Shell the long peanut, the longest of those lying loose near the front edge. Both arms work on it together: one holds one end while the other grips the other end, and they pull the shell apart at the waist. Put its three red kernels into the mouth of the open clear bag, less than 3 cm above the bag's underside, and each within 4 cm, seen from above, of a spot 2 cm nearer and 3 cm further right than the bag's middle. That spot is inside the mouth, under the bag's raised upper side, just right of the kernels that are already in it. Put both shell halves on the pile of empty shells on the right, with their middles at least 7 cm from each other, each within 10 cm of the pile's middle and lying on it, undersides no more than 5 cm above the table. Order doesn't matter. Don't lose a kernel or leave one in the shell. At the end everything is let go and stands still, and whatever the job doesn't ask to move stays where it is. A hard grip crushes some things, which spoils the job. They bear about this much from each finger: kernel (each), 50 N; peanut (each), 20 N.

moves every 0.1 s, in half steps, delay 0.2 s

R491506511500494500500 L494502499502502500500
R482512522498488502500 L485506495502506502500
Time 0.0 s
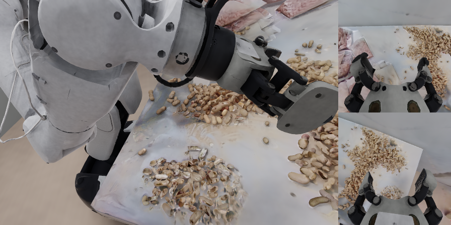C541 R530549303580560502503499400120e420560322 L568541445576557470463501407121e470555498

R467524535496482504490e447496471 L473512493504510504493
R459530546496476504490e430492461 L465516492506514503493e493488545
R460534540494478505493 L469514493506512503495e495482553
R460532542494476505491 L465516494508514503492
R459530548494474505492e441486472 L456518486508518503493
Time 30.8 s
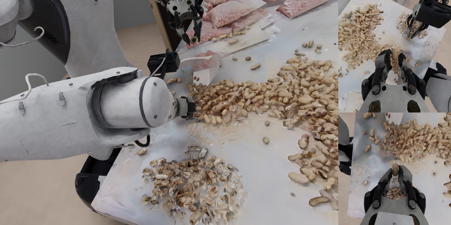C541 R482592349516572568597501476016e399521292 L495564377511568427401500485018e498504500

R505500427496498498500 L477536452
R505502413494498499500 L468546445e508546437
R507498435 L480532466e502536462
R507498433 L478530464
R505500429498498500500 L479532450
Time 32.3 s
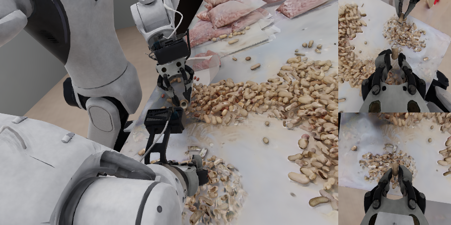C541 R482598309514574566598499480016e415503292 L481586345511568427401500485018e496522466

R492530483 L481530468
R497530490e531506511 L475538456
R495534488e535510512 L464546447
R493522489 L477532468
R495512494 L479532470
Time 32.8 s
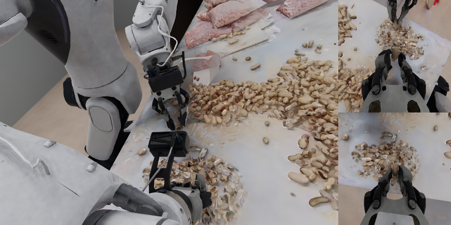C541 R481606305514574566598499480016e421505293 L475594334511568427401500485018e489528454

R500508498 L474542458
R502508500 L463546454e449540457
R502504500 L472548465e452540467
L477548472
Re515492507 L486534483
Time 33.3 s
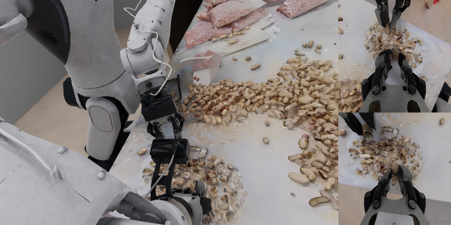C541 R480609304513574566598500480016e424506294 L470604325511568427401500485018e481534445

Re517492506 L491524495
R500500496498498500514 L496512500500500500517
R502498498500500498510 L494506501500500500517
R502500500500500500506 L494502499500500498512
L494500499
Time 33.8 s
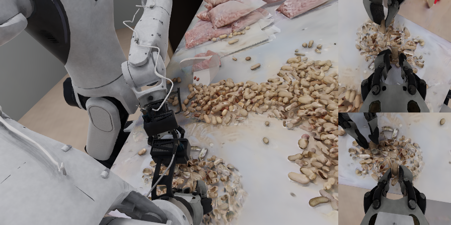C541 R480609304513575565598500481026e425506295 L469609323511568427401500484033e477538442

L494502499
L496502500
L496500500
R502488500 L499484506
R500478500 L501470512
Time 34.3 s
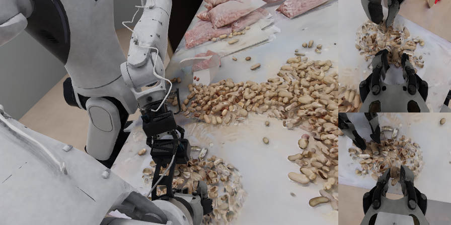C541 R480609304513575565598500481026e425505295 L468609323512568427401500484034e478537443

R500460500 L515440527
R498450498 L524420540e548482553
R500460504 L533426545498496500500e544486560
R499480508 L537444545496494502500
R495490513e500476502 L539454548
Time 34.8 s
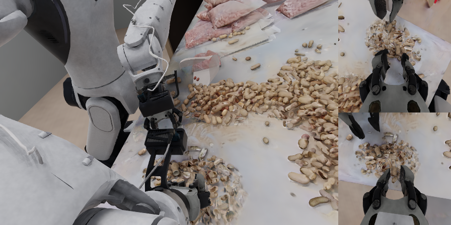C541 R481600305513575565598500481026e422499294 L472595332512568428401500483034e485534451

R495494507e509476505 L527472529
R490498523494502503500 L527472529498496500500
R485502546492504503500 L533468543500494500500
R482496562496502502500 L545464552500492500500
R488496541e492474503 L529472531
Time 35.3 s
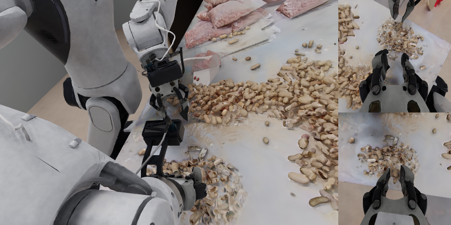C541 R479599311513577562598500479026e419494293 L481588342515568428402500480034e491531462

R489496545496500500500e494470505 L528474533498496500500
R480502558490502503500 L535468543498496500500
R478498577492502503500 L545464552500494500500
R485496552 L530472533e506496538
R485496552496500502500 L527472531500496500500e502498538
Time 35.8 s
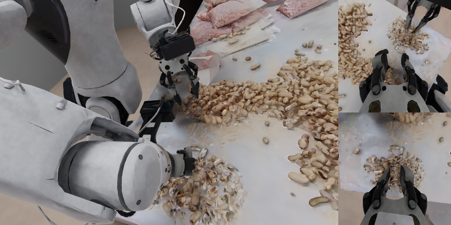C541 R475600323513581557597500476026e415489293 L489582352518567428403500476034e495527473

R482500560490504503500e499476506 L532468541498494500500
R478498577492502503500e503476506 L543464550498494500500
R483498550 L528472533
R483500550494500503500 L528472533498496500500
R480502560490502503500 L533468543498494500500
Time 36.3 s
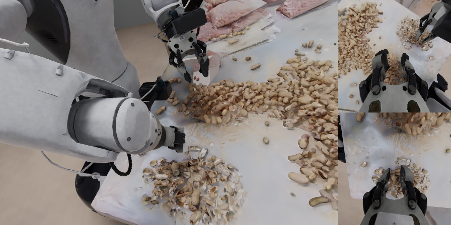C541 R472599337514585552597500474026e414484294 L497575362520567429404500472034e496524485

R474498579492500505500 L545464552500492500500
R483498552 L528472533
R481500552494500503500e510502503 L530472533
R478504561490502503500 L533468543498496500500
R472500579492500505500 L547460551498492498500
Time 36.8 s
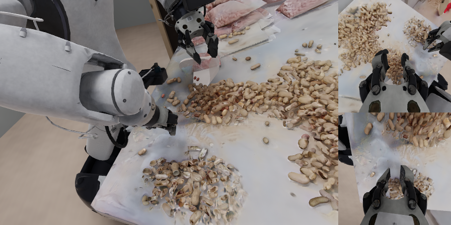C541 R468600351514589544596500471026e418482296 L505568372523567429405500469034e496520495

R479502552 L527472531
R479502554496500504500 L528472533500496500500e489496533
R480504562492502503500 L531470543500496500500e486494540
R470502577492500505500 L543464550498494500500
R475502553494500505500e533514511 L528476533
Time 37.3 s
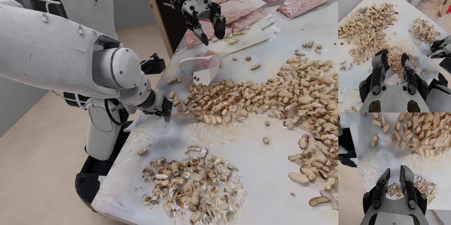C541 R465600364513591539595500469026e425483298 L513562381526566430406501465034e494517504

R477502553494498505500e537518512 L522478522498496498500
R478502565492502503500 L516480522
R470500579492500505500 L521478526500496500500
R475502555496498504500 L516484516
R479504552496498502500 L507490505
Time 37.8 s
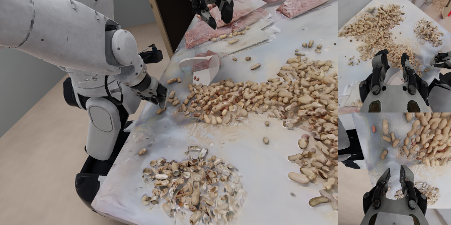C541 R460600379512594531594499466026e438486304 L519558389528566431407500462034e492515511

R480508560494502503500 L500494502
R472510579494498505500 L500494502
R479508550496498504500 L500494502
R486514542e531538525 L500494500
R494522539e529544527 L500496500
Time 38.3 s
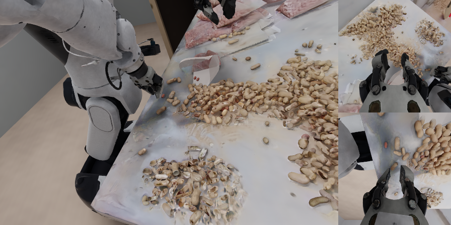C541 R457602393511596527594499465026e452492315 L520557390529566431408500462034e491514512

R488522543
R489520533498498502500
R493516527
R494510521
R495510515
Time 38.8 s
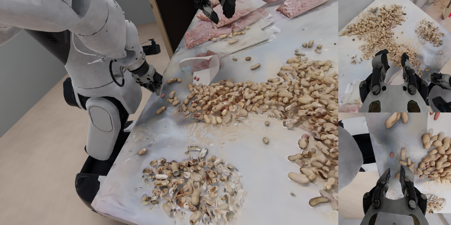C541 R456606401510596526594499466026e458498321 L520556390529566431408500462034e491514512

R495510513
R495510515
R495510515
R495510513
R495508511
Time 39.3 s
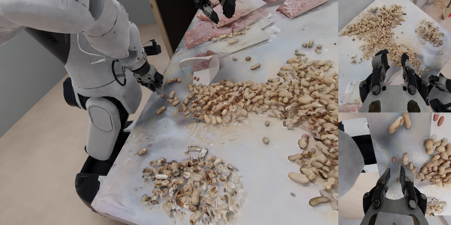C541 R455608404510596526594499466026e460501325 L520556390529566431408500462034e491514512

R497504506
R498502504
hold
R496502502
R496500500
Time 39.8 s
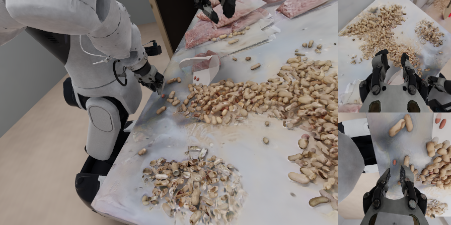C541 R455609405510596526594499466026e461504326 L520556390529566431408500462034e491514512

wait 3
R498512504500508502500
R499522506500516502500
R501528508500516500500
R501530510500512500500
R501526508
R503522506
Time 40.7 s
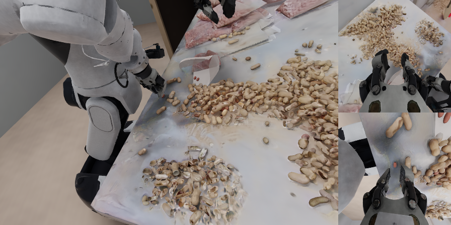C541 R455614407512596525590500456026e462508327 L520556390529566431408500462034e491514512

R502516504
R502512502
R502506500500500500492
R502502500500500500492
R502502500500500500485
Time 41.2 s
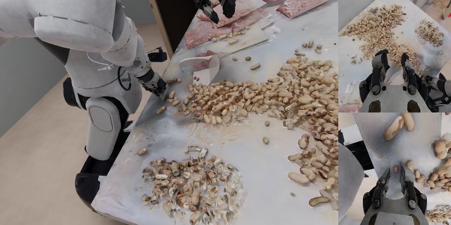C541 R455617408512596525589500455023e462512329 L520556390529566431408500462034e491514512

R502502500500500498487
R500500500500500498490
R498500500500500500493
R500500500500498500495
R500500500500500500495
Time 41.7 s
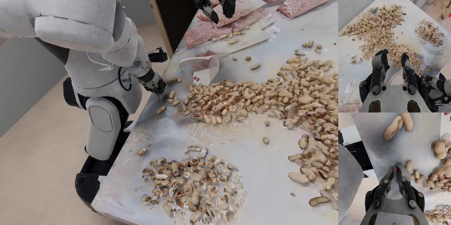C541 R455617408512596525590500455007e462512329 L520556390529566431408500462034e491514512

R502492500
R502484500
R510462495
R519446490
R539444488508496495493e475462452
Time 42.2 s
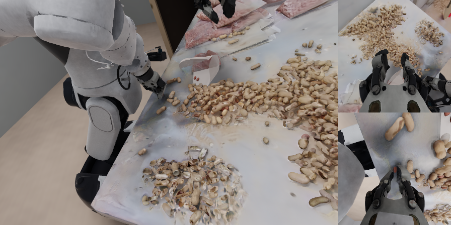C541 R456613407512596524589501455007e461509326 L520556390529566431408500462034e491514512

R553452485513494493493e464468441
R560472482521496490493
R565486485527494487493
R564498479527494489493
R566500481527492487493
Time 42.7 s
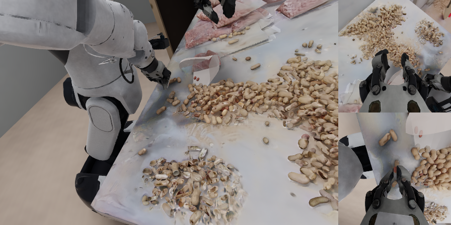C541 R467605405515590540592501461007e454504316 L520556390529566431408500462034e491514512

R567500483529492487493
R561500484527494489493e465524467
R541504486515498492493e476522480
R530498499512500495493
R527492511514498497493
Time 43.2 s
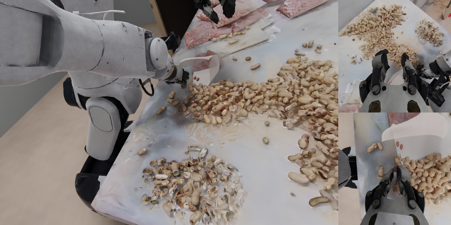C541 R481605402520577560595500468007e446506307 L520556390529566431408500462034e491514512

R531492509512500495493
R525496506510500495493
R517496506508498497493
R510498503
R509496505504500500493
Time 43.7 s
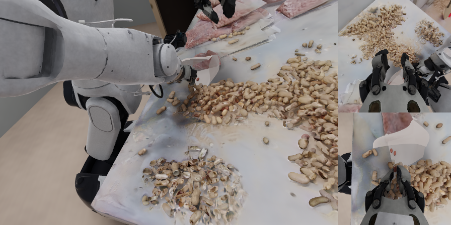C541 R487603404522570568595500469007e445508307 L520556390529566431408500462034e491514512

R509494509506500499493
R511494509506500497493
R511494509
R509496507504500500493
R504498504
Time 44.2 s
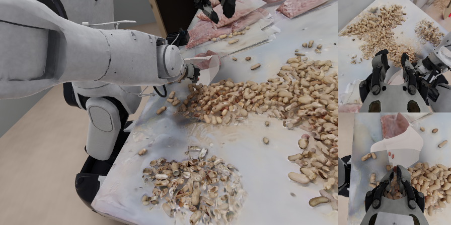C541 R489602406523568570595500469007e445509307 L520556390529566431408500462034e491514512

hold
hold
hold
R503508510
R506516519
R509530533
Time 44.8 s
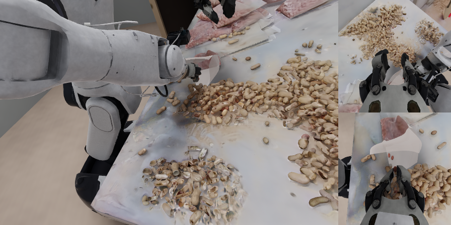C541 R490603407523567571595500469007e447511309 L520556390529566431408500462034e491514512

R512540543
R510540543
R510536539
R509528529
R506522523
